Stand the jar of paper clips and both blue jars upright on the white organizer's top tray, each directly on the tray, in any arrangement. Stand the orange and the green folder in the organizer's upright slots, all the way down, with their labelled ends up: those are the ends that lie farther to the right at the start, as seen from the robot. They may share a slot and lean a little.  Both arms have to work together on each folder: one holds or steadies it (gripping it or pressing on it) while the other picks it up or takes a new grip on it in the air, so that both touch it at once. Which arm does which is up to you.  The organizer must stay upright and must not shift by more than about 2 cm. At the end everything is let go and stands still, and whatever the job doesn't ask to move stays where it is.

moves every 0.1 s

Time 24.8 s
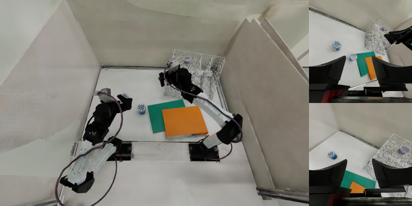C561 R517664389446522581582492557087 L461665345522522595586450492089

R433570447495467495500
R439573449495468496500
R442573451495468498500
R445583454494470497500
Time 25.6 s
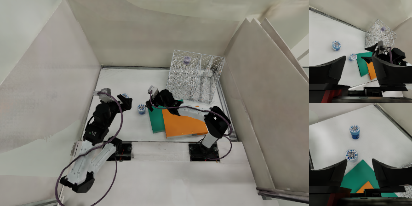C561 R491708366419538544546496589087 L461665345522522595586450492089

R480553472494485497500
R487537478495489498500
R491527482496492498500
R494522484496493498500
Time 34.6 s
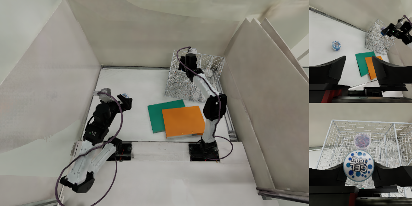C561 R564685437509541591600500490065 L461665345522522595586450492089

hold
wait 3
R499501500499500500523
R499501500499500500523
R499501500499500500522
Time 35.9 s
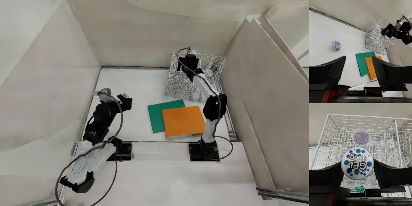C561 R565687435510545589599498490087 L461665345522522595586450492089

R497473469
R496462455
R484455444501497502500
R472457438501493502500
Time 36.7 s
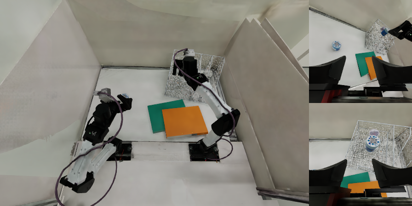C561 R546663406492537592600502508087 L461665345522522595586450492089

R418504443499476501500
R415511449500475501500
R411521461501475502500
R409529471502475502500
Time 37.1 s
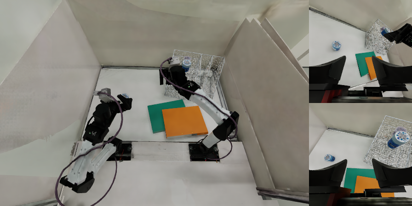C561 R521665390470536588595502532087 L461665345522522595586450492089

R408540481502475502500
R406554487502474500500
R407565489501473499500
R409567488502473499500
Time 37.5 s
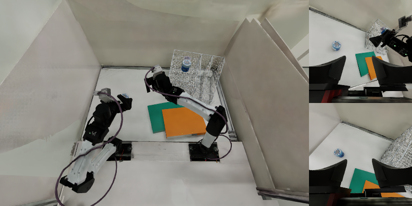C561 R495679387452536580586501552087 L461665345522522595586450492089

R411563487503473501500
R413561486504473502500
R415563486503473502500
R417562487503474502500
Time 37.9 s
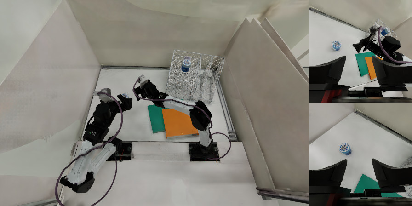C561 R473703385437538567573499569087 L461665345522522595586450492089

R423551489504476504500
R430540490504479505500
R445526490504483505500
R456515491503486505500
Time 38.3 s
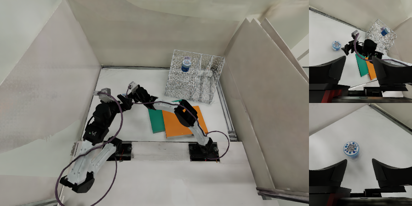C561 R457719385427538557561499579087 L461665345522522595586450492089

R471505490503490504500
R479499490502492504500
R485498489501494503500
R486499489501494503500
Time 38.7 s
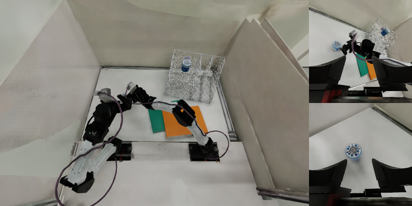C561 R454720386425535556559499581087 L461665345522522595586450492089

R487500489501494502500
R487501489501494502500
R488502490500495501500
R492503492500497501500
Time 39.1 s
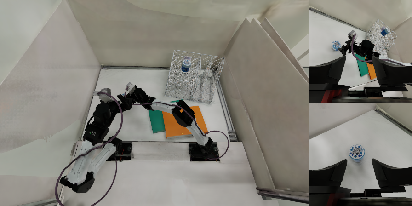C561 R451719383422534553556499583087 L461665345522522595586450492089

R497503496
R501502500
R502502502
R503503502
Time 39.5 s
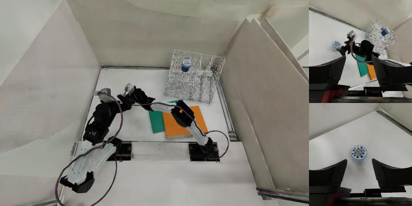C561 R450719382421533552554499584087 L461665345522522595586450492089

R503504502
R503504502
R503503501
R503503501
R503504501
R503503501
R503503501
R498510503
R493516505
R484529510499500499500
R476536514
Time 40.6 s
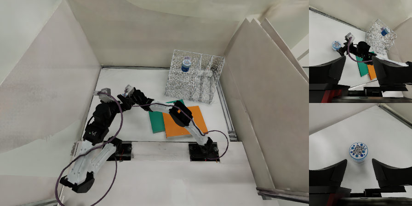C561 R448727383422535551554499584087 L461665345522522595586450492089

R472531516
R474525515
R480512512
R484503509
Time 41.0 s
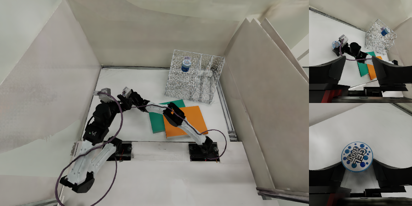C561 R441739388421535551554499584087 L461665345522522595586450492089

R490496505501500501495
R493492503501500501495
R496493502500500500491
R496494501500500500495
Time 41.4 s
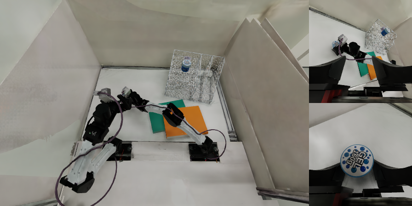C561 R439739389421533552554499584079 L461665345522522595586450492089

R496494501500500500491
R497496501500500499495
R497497501500500499491
R497497501500500499494
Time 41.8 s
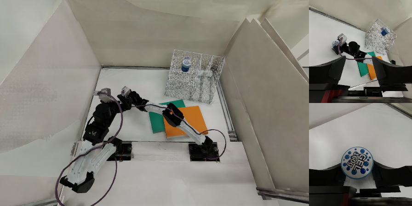C561 R439738389421533552554499584070 L461665345522522595586450492089

R499499500500500499463
R499499499500500500467
R500500499500500500470
R499500499500500500470
R499500499500500500470
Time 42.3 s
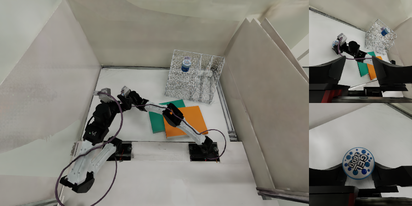C561 R438738389421534551554499584066 L461665345522522595586450492089

R502493498499500498490 L505495501507505507460
R504487497497501496490 L510490503515509515460
R506463499498502498490 L524494500522518523460
R507440502500503501490 L535499496527525528482
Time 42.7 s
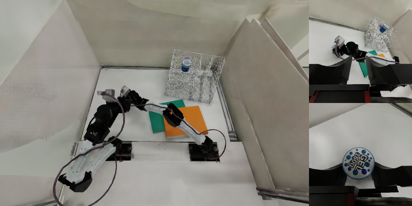C561 R439738389422537551554499584066 L465666344531516594590463477041

R521426505501507502490 L541503492530529532487
R533413510501511503490 L543503491533530533500
R551397516503515505490 L545502490535531534500
R562385520504518507490 L546502489536532533500
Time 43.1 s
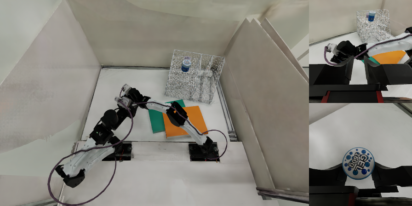C561 R448729387429546553559498581066 L478672342554508583584501445034

R573383526505521508490 L545503488537531533500
R579386529505523508490 L546504487538531533500
R581396526505523507490 L548506485539531532500
R582406520504522505490 L549509483540530532500
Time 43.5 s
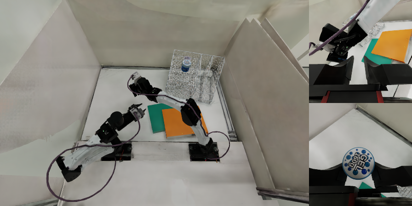C561 R469702395440543567573497568066 L491676338575506566557544431034

R582414515503521504490 L547513480542529530500
R584417513502521504490 L546516477544528528500
R586416513503522505490 L543523475545526525500
R588415512504522505490 L541528474546525523500
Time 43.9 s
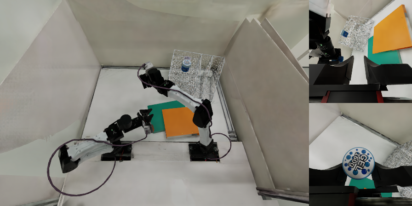C561 R492683399453544577584496554066 L504686332588512545519580443034

R589414513506523507490 L538539472544524521500
R590410514509524509490 L535546470541523519500
R594415517511526511490 L530546472535521515500
R599423519513528511490 L525540475531518512500
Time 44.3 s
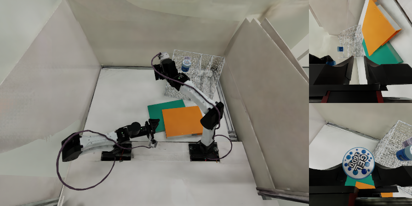C561 R516668406470541586594496534066 L514707323592526528483594470034

R601445522512529510490 L520521482526513504500
R601467523511530508490 L519507485522511497500
R592492522509528507490 L516506491516507495500
R581507523508526506490 L514509495511504494500
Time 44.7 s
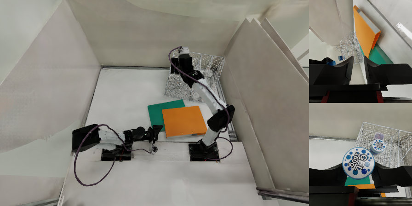C561 R546666413495539592600496507066 L518720318593531521471595488034

R559510520510520506490 L511515498507502496500
R543505517513515507490 L509515499505502497500
R526505510514510507490 L507509500504501496500
R516506505513507507490 L506505499503501496500
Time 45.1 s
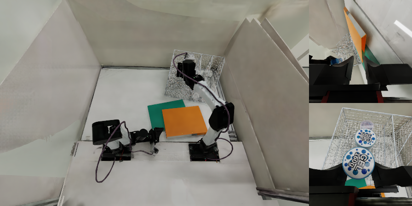C561 R558683417507543590600494495066 L520731318591536520465593490034

R509501502513505507490 L504498499502501496500
R507494502514504507490 L502493499502501496500
R508497500510504505490 L502489498502500495500
R508504499507504503490 L501491498502500496500
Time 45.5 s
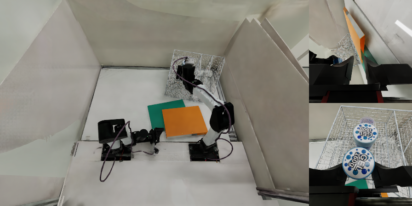C561 R558686418507536593600498493066 L521731318592535521467594491034

R508504498504503502490 L501493498501500497500
R508503497502503502490 L500495498
R508503495501503501490 L500497499
R508503495 L500497499
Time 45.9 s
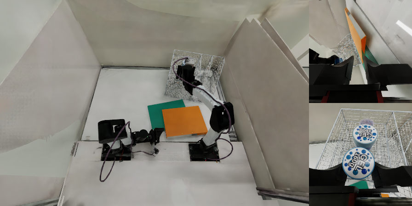C561 R558686418507534594600499493066 L521730318592533521468594491034

R508503495 L500496500
R508503495 L500497500
R508503495
R507504495
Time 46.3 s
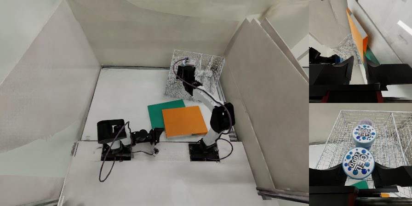C561 R559686418508532594600500492066 L521729318592532521469595492034

R506504497
R505504498
R504504499
R504504499
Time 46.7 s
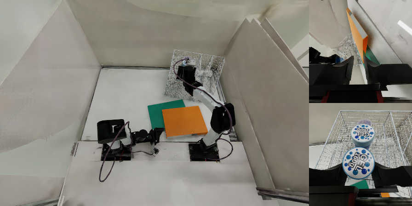C561 R559686417508532594600501491066 L521729318592532521469595492033

R503504499
R503504499
R502504499
R501504499
R501504499
R501504499
R501504499
R501503499
R500503499
R500503499
R500503499
R500503499
R500503499
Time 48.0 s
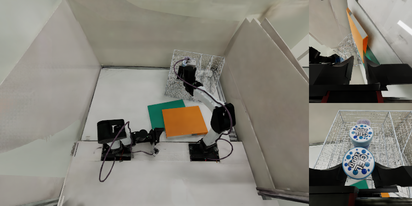C561 R560686417509532594600501490066 L521729318592532521469595492033

R500503499
R500503499499499500523 L503501499501500498500
R500503499499499500523 L506501499501499496500
R499503499499499500521 L508511497500499499500
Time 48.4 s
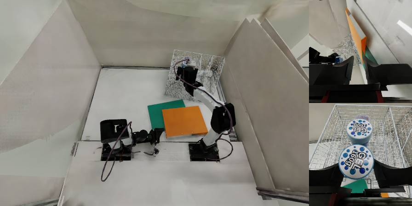C561 R561688416510535593599499489086 L521732317592533521468594492033

R496494503 L510516495500500502500
R496491491500500501500 L518507498
R498489479498501500500 L527497502500500497500
R496477465499501500500 L531488504500499494500
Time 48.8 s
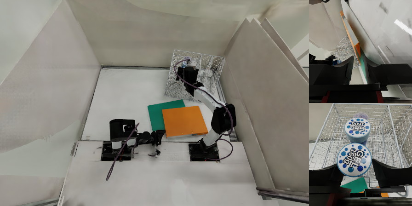C561 R563688414512538592599498488087 L525735316591535520466594493033

R493464455501500501500 L529490504500499494500
R487458460505498502500 L518498501
R485453470509498504500 L510504500
R489463485509499505500 L505502500
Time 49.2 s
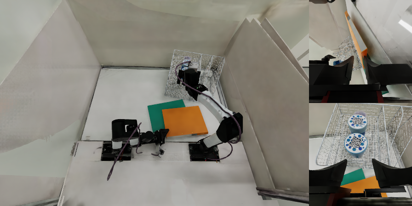C561 R561681401511539591599496490087 L530733317592532521469595494033

R491475495507500504500 L504501500
R492483501506500504500 L504501500
R491483503507499504500 L504501500
R490481504508499505500 L504501500
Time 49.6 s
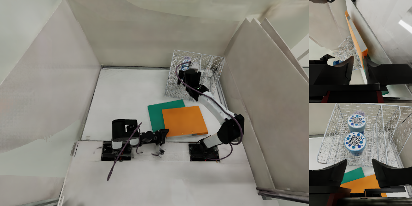C561 R562680400512540591599495489087 L530733317592532521469595493033

R489480504508499505500 L503501500
R490480504508499505500 L502501499
R492481505507499504500
R496482505507500504500
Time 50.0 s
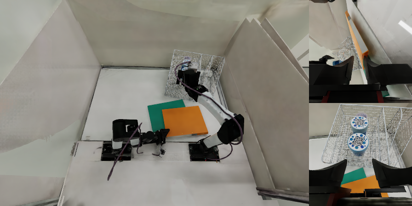C561 R560679400510538592599497490087 L531733317592532521469595492033

R498485504505500503500
R499488502504500502500
R500491501
R500494501
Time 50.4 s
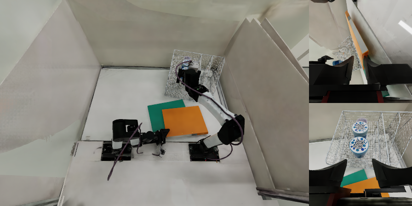C561 R559676401510534593599500490087 L531733317592531521470595492033

R500497501
hold
hold
hold
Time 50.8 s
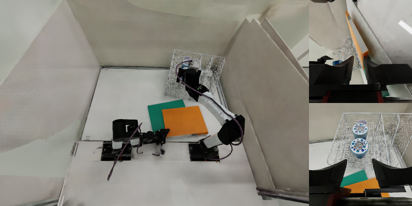C561 R559675401509533594599501490087 L531733317592531521469595492033

R500502500
R500502500
R500503500
R500503499
R500503499
R500503499
R500503499 L499501500500500501467
R500503499 L499501500500500501467
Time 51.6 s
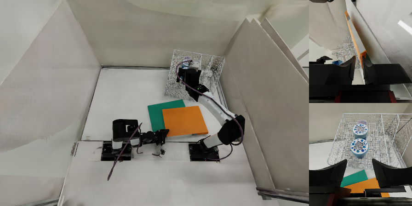C561 R559675401509533594599501490087 L531734317592532521469595492014

R500503499 L500499500500500500480
R500503499 L500499500500500500494
R500503499 L500499500500500500494
R500503500 L500499500500500500494
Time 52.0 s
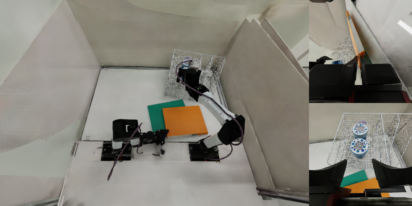C561 R559675401509533594599501490087 L531734317592532521469595492007

R503512485492503506472
R506521471486505512472
R513517449480509522481 L498502500495500502494
R518507432479511530500 L496506500491499505494
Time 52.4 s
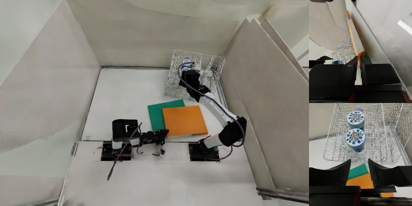C561 R561679393510546588598509484060 L531733317592533521468594491007

R525496419478514537500 L498494502487497503494
R529490412478516541500 L501484503485496500494
R532491414476518542500 L503474504484496497494
R529497417475517542500 L505471506482496496495
